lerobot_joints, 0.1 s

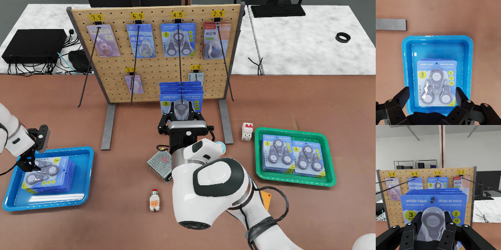R joints -38 -51 84 -120 -60 157 118, 442 17 431, 99 6 -10, 6 -100 -1, 47. L joints -4 -22 7 -156 4 136 85, 384 545 186, 0 0 -100, -100 -8 0, 89. Camera -4 -2 1010, 55 0 -84, 0 -100 0
{"right_j1.pos": -38.0, "right_j2.pos": -51.0, "right_j3.pos": 84.3, "right_j4.pos": -120.3, "right_j5.pos": -59.6, "right_j6.pos": 157.4, "right_j7.pos": 117.8, "right_grip.pos": 53, "left_j1.pos": -4.0, "left_j2.pos": -21.7, "left_j3.pos": 7.0, "left_j4.pos": -156.2, "left_j5.pos": 3.5, "left_j6.pos": 135.8, "left_j7.pos": 85.2, "left_grip.pos": 99}

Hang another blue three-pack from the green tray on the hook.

{"right_j1.pos": -38.5, "right_j2.pos": -54.4, "right_j3.pos": 83.7, "right_j4.pos": -120.6, "right_j5.pos": -60.2, "right_j6.pos": 158.6, "right_j7.pos": 119.6, "right_grip.pos": 74, "left_j1.pos": -4.0, "left_j2.pos": -21.7, "left_j3.pos": 7.0, "left_j4.pos": -156.2, "left_j5.pos": 3.5, "left_j6.pos": 135.8, "left_j7.pos": 85.2, "left_grip.pos": 99}
